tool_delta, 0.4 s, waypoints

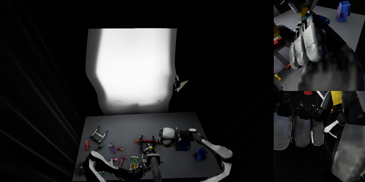R 197 1028 422, -40 73 -56, 89 15 -44, 16, tips 32 96 73, 33 53 78, 25 75 10, 40 75 -2, 55 74 -17. L 91 1023 394, -4 14 99, 94 34 -1, 16, tips 35 -94 68, 35 -51 69, 16 -73 11, 31 -72 -4, 44 -72 -18. Camera 1193, -1 71 71, 100 2 0

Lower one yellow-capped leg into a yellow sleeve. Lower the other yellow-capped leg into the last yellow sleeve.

R500500500500500500484t500501500i500499500 L471538477481466468484t500500500i500500500
